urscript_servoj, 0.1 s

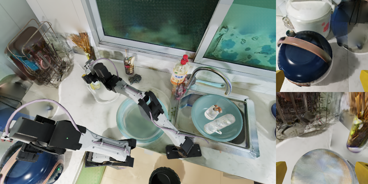R joints 47 150 136 -6 0 -1, 499 298 175, 65 69 -33, 73 -69 0, 83. L joints 77 53 94 -79 0 0, 41 420 395, 17 79 -60, 98 -21 0, 94. Camera -120 31 972, 49 -3 -87, -8 -100 -1
servoj([0.8127, 2.6126, 2.3750, -0.1058, 0.0033, -0.0098]) # right
rq_move(29) # right
servoj([1.3510, 0.9175, 1.6474, -1.3737, 0.0004, -0.0020]) # left
rq_move(0) # left

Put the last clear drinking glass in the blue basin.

servoj([0.8114, 2.6196, 2.3764, -0.1033, 0.0017, -0.0096]) # right
rq_move(27) # right
